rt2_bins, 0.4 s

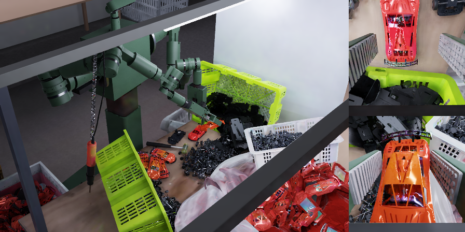R 518 80 212, 41 62 -67, 91 -31 27, 57. L 352 191 89, 1 2 -100, -100 0 -1, 70. Camera 1213 -1298 1292, -46 68 -56, 83 56 0

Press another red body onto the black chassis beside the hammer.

0 61 145 67 129 160 167 116 128 128 128 128 128 128 39
